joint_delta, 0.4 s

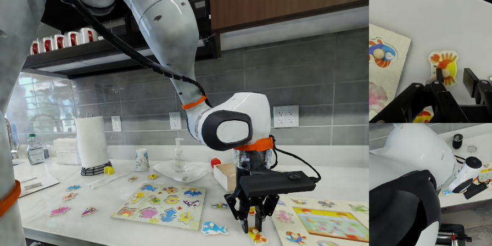R joints -10 20 -24 -140 21 156 -83, 384 -285 28, -1 0 -100, -52 85 1, 29. Camera -8 -313 352, 88 46 -11, 46 -89 -7

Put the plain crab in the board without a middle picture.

R487519511514513506491499
